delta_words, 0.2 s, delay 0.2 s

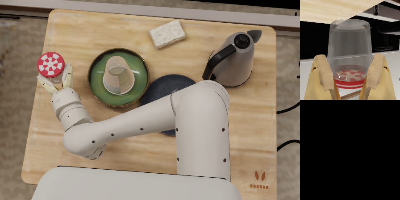R -292 1215 456, -39 31 87, -91 0 -41, 78. Camera 1333, 0 96 29, 100 0 0

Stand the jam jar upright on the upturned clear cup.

R right 44 up 46 near 2 ccw 8 close 41
